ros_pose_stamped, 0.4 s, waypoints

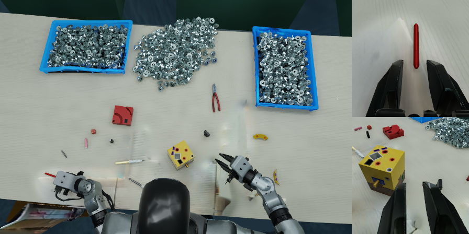R 236 -152 150, 53 77 -35, 82 -57 0, 16. L 141 420 8, 20 84 -50, 97 -23 0, 26. Camera 42 -8 1158, 31 1 -95, 7 -100 1
right_pose: {position: {x: 0.2359, y: -0.1523, z: 0.1504}, orientation: {x: -0.726, y: -0.381, z: -0.506, w: 0.266}}
right_gripper: {position: 0.0164}
left_pose: {position: {x: 0.1411, y: 0.4196, z: 0.0084}, orientation: {x: -0.680, y: -0.537, z: -0.391, w: 0.309}}
left_gripper: {position: 0.0259}

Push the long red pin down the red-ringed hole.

right_pose: {position: {x: 0.2360, y: -0.1523, z: 0.1501}, orientation: {x: -0.726, y: -0.381, z: -0.507, w: 0.266}}
right_gripper: {position: 0.0159}
left_pose: {position: {x: 0.1434, y: 0.4219, z: 0.0073}, orientation: {x: -0.680, y: -0.535, z: -0.390, w: 0.316}}
left_gripper: {position: 0.0000}
